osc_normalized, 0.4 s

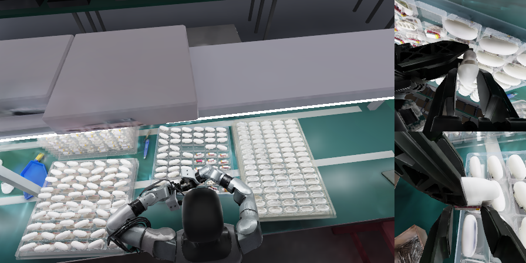R 275 94 89, -16 82 -55, 97 4 -22, 32. L 271 113 115, 45 -27 -85, -6 94 -33, 22. Camera -89 20 1079, 57 -3 -82, -9 -100 -3

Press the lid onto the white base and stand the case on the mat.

[0.002, 0.005, 0.011, 0.009, -0.005, 0.003, 0.49, 0.007, 0.017, 0.017, -0.012, 0.034, 0.067, 0.62]
